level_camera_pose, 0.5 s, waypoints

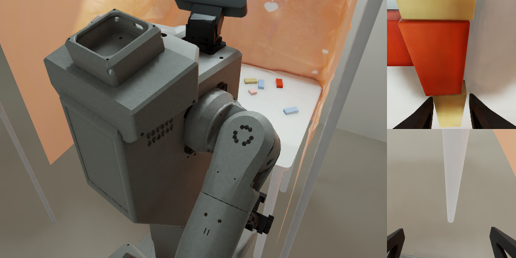R 241 1104 750, 40 61 68, 86 0 -51, 89. L 97 896 1398, 14 94 31, -91 0 42, 37. Base. Head 22 52. Camera 912, 0 67 74, 100 0 0
R560776437540561568586500449089 L524724600514594531409500542037 B500500500 E500500

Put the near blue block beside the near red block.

L526714596506598521405499531039
